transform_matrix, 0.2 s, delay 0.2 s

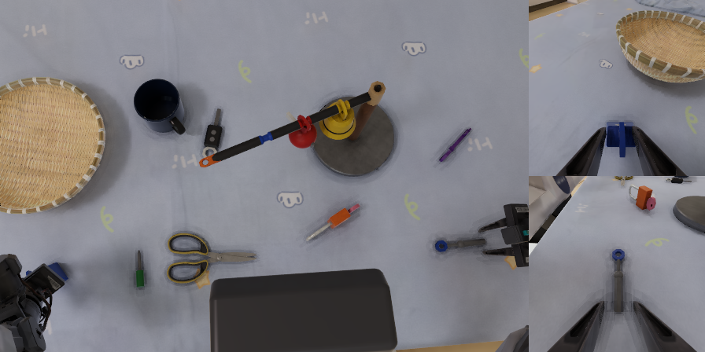R 240 -408 23, -1 49 -87, 100 4 1, 37. L 232 445 81, 41 29 -86, 57 -82 0, 32. Camera 168 32 1002, 23 -2 -97, -8 -100 0
right matrix: -0.038 0.999 -0.014 0.240 0.868 0.040 0.495 -0.408 0.495 0.007 -0.869 0.023; gripper: 0.037
left matrix: 0.713 0.567 0.412 0.232 0.488 -0.824 0.288 0.445 0.503 -0.004 -0.864 0.081; gripper: 0.032

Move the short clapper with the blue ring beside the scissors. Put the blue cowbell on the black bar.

right matrix: -0.032 0.999 -0.015 0.240 0.865 0.035 0.500 -0.404 0.500 0.003 -0.866 0.015; gripper: 0.036
left matrix: 0.715 0.567 0.409 0.232 0.490 -0.824 0.286 0.444 0.499 -0.004 -0.867 0.080
